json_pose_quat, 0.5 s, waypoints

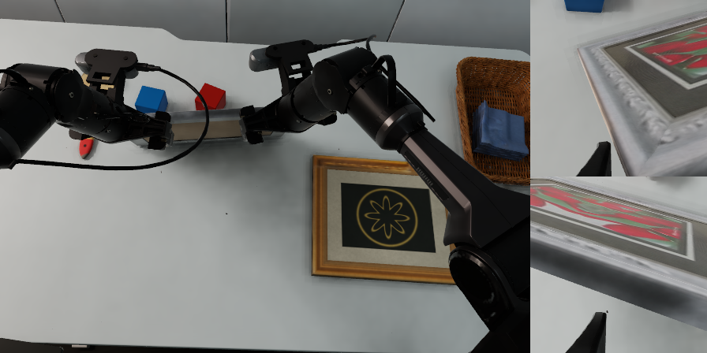R 385 -52 221, 25 29 -92, 40 -90 -18, 100. L 362 165 219, 29 -23 -93, -20 -96 17, 100. Camera 3 1 852, 42 -5 -91, 0 -100 6
{"right": {"position": [0.385, -0.052, 0.221], "rotation": [0.123, -0.962, -0.188, -0.154], "gripper": 0.100}, "left": {"position": [0.362, 0.165, 0.219], "rotation": [0.103, 0.979, -0.086, 0.155], "gripper": 0.100}}

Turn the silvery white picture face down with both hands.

{"right": {"position": [0.397, -0.047, 0.223], "rotation": [0.131, -0.962, -0.179, -0.162]}, "left": {"position": [0.378, 0.162, 0.223], "rotation": [0.111, 0.975, -0.077, 0.175], "gripper": 0.099}}
